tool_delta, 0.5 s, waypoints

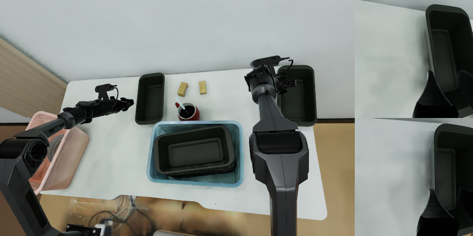R 160 765 394, 33 90 29, 94 -29 -15, 38. L -428 768 415, 32 79 52, 95 -28 -15, 37. Camera 880, -24 90 37, 97 26 0

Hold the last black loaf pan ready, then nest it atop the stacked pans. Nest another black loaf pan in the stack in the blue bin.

R500500500500500500501 L499495504500500498501
